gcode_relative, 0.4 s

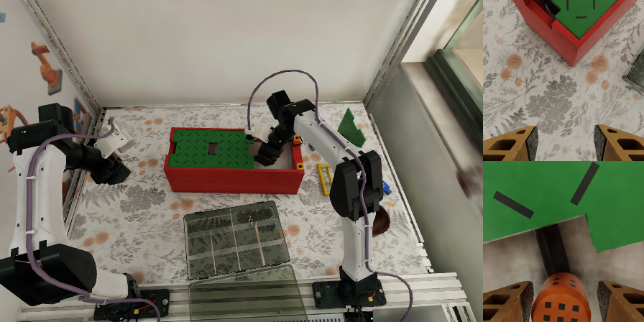R 412 -87 118, 8 38 -92, 94 -33 -5, 46. L 300 306 249, 32 -38 -87, -77 -64 0, 41. Camera -102 16 879, 54 -3 -84, -5 -100 1

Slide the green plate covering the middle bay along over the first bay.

T1 G91 G1 X3.0 Y4.3 Z43.3 A-0.5 B-0.7 C-2.0 S50.0
T2 G91 G1 X0.0 Y0.0 Z0.0 A0.0 B0.0 C0.0 S40.5
